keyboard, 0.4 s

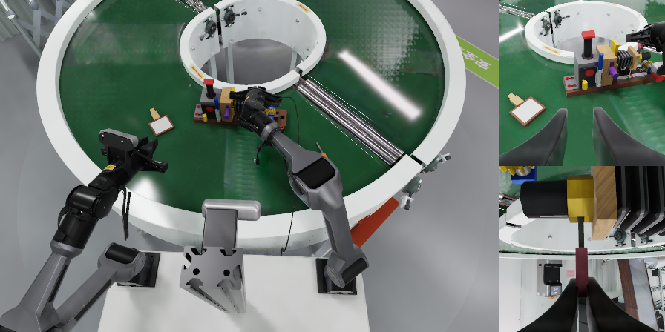R 30 757 690, 9 49 86, -99 1 10, 8. L -248 640 408, 28 38 88, 95 -1 -30, 21. Camera 921, 1 88 47, 100 -1 0

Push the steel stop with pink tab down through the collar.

R> f2 x1
